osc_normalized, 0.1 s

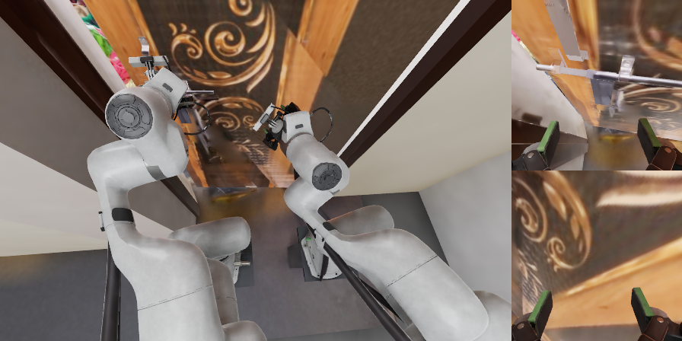R 369 0 1027, 85 19 -49, 50 -59 64, 90. L 384 330 1098, 71 12 -69, 14 -99 -3, 90. Camera -87 120 1610, 41 -7 -91, -7 -100 4

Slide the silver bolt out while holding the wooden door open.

[0.018, 0.081, 0.020, -0.039, -0.045, 0.057, -0.12, 0.019, 0.012, 0.035, 0.003, -0.026, 0.010, -0.12]
